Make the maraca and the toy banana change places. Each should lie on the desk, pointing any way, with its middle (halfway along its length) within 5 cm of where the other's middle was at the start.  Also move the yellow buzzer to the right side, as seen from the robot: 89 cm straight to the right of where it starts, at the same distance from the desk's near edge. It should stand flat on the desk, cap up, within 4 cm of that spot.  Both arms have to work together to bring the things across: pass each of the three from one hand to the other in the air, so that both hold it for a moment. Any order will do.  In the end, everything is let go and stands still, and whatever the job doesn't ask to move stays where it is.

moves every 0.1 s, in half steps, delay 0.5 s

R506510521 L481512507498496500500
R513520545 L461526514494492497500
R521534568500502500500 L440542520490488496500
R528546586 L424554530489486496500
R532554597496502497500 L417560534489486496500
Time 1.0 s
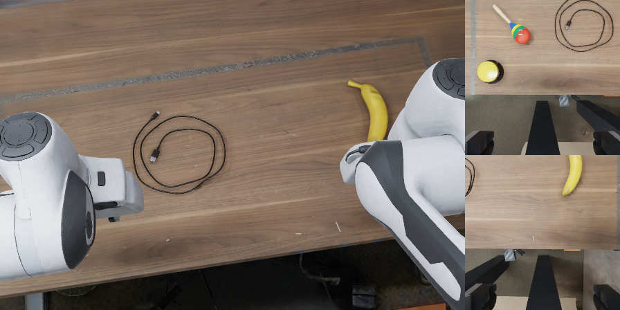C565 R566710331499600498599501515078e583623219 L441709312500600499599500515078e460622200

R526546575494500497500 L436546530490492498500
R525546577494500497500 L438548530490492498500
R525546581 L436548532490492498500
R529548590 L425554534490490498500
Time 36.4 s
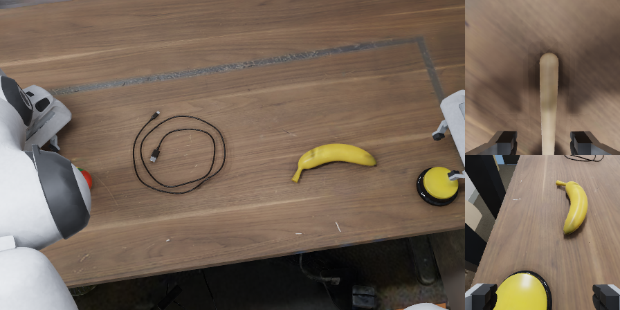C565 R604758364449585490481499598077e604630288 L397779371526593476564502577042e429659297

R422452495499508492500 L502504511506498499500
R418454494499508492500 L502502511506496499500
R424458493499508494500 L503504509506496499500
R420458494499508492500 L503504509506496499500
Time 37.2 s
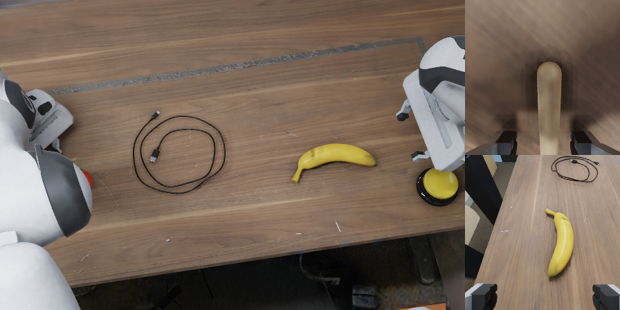C565 R582745368453588491480500598077e591623282 L397782371526593475564502577042e428662299

R428470496501510492500 L506502503502498498490
R423470497501510492500 L506502503502498498490
R421470501501510492500 L506500503502498498495
R429472502503510492500 L506500503502498498490
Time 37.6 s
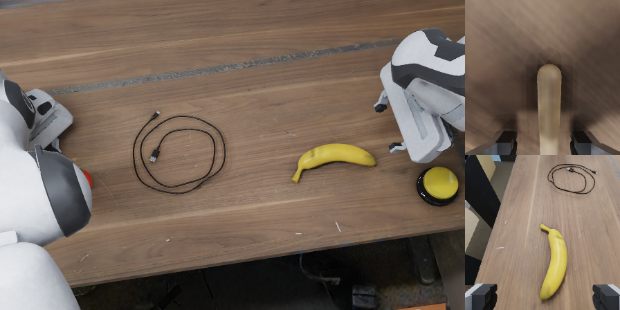C565 R570739370455589491480500598077e585622280 L397782372526594477564501577041e428662299

R422470505503510492500 L506500503502498498490
R420470506503510492500 L506500503502498498495
R426472508503510492500 L506500503502498498493
R422472507503508492500 L506500501502498498495
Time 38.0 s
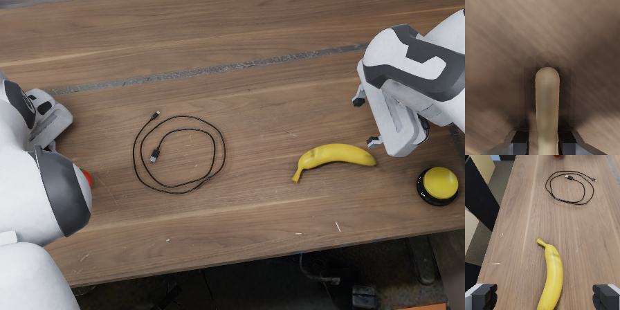C565 R558735370457590490480501598077e581620277 L397783372526594477564501577021e428662299

R419474508503508492500 L504500501502498498495
R428478508503508492500 L502500498500498500505
R424478507504508490500
R420478506504508490500
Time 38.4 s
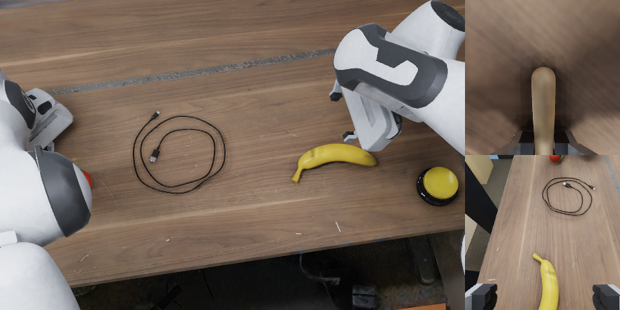C565 R546731371459591491481501598077e577620276 L397783372526594477564501577013e428662299

R438484506503508492500
R436486507503506494500 L505482497
R436490507503506494500 L509464495
R442494508501508494500 L525440494500490500500
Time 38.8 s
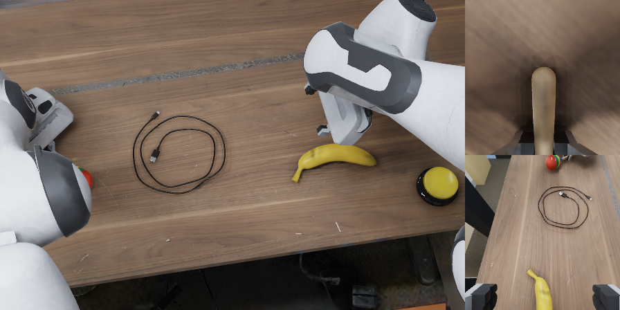C565 R534727372461592492481501598077e575620275 L397783373527594478563500578013e428662299

R444496507501508496500 L542418491500482500500
R454500506500508498500 L553410487498476500500
R464502506502506498500 L568410479498474500500
R473504505502506498500 L582414473496472499500
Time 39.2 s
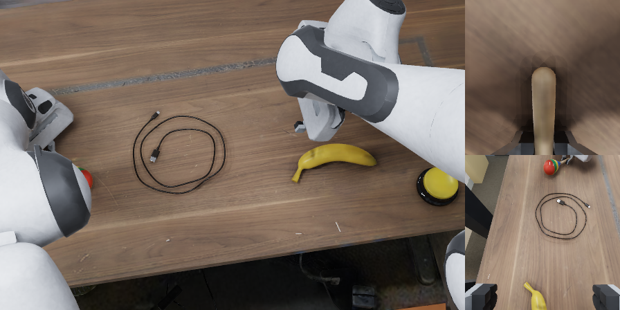C565 R524723372464593493481501598077e573620275 L397782373527594478563500578013e428661298

R475504504502506498500 L590420471496470501500
R481504505502506498500 L568442473496478501500
R485504504502506498500 L570448473498478502500
R489506504502508500500 L573450474498476502500
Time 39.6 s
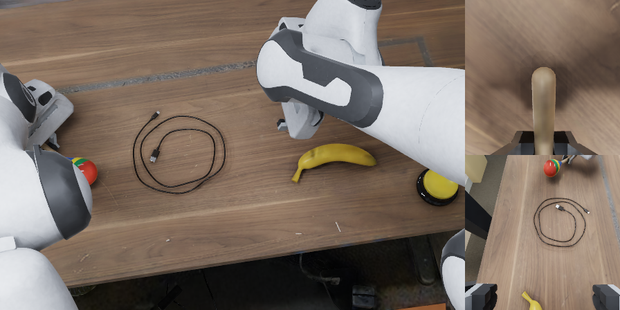C565 R517722372466594493481501598077e572620276 L402773374529594482556498583013e431655296

R493506505502508500500 L584448474500472502500
R493506505500506500500 L567456477500478502500
R493506503500506500500 L573454476500476502500
R493506503500506500500 L577454475500474502500
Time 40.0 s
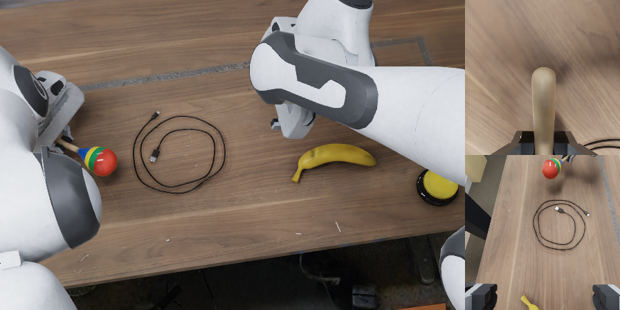C565 R516722372467594493481501598077e572620277 L412765373531594484547499588013e435647292

R493504503500506500500 L588454474498472502500
R493504503502506500500 L569462477498478502500
R493504503502506498500 L573460478500478502500
R493504503502506498500 L577460479500474502500
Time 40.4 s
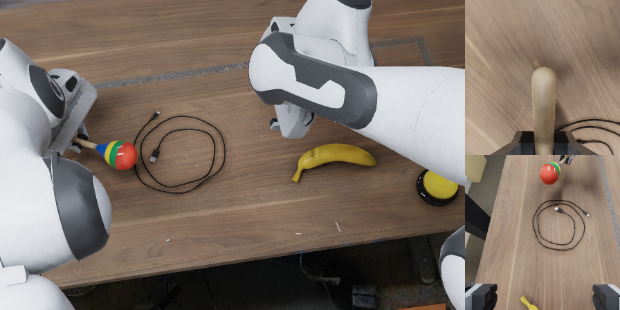C565 R515722372466594493481501598077e572620277 L423760372533594488537499593013e440641287

R493504503502506498500 L587458478500470502500
R493504503502506500500 L570466480500478502500
R493504503502506500500 L574464480500478502500
R494504501 L577466479500476502500
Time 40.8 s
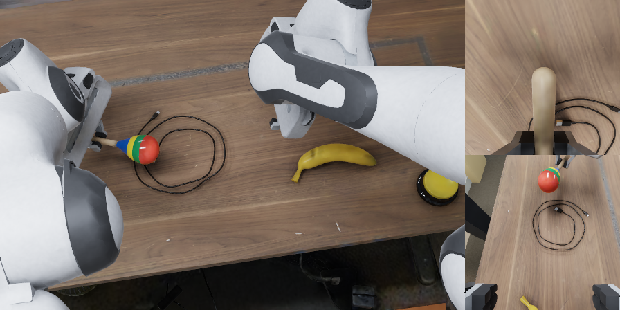C565 R515722372466594493481501598077e572620277 L433756371534593491527500596013e444637284

R496504501 L587464480500472502500
R496504501 L570468482500478502500
R496504499 L574468482500476502500
R498504498 L578468483500474502500
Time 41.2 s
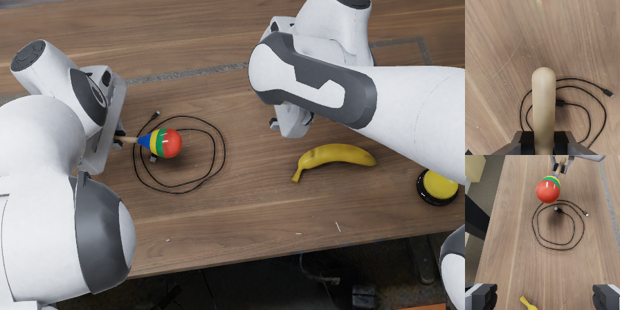C565 R515722373466594493482500598077e572620277 L445753370535594495516500599013e448633280

R500504498 L586468482500472500500
R502504498 L594468484500472500500
R504502499 L590470485500474500500
R504502499 L578472485500476500500
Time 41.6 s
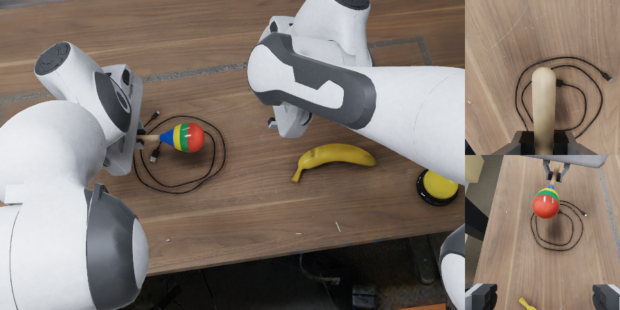C565 R514722373466594494483500599077e572621277 L456750369535594498505500600013e452630276

R504502499 L551478486500482500500
R504502499 L539480488500488500500
R504502499 L532482489500492502500
R504502499 L532482491500494502500
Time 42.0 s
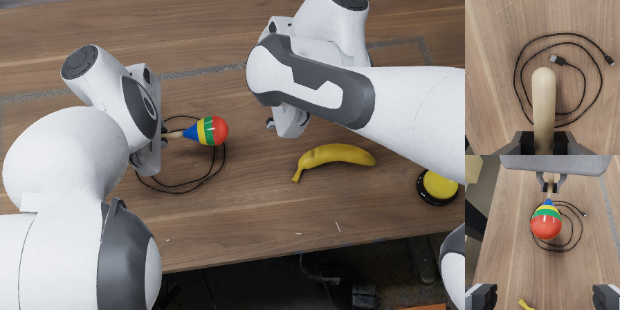C565 R514722373466594494483500599077e572621278 L467747368535594502494500600013e455628273

R505502497 L534484492
R505502497 L530484493
R505502497 L528484493
R502502498 L523484494
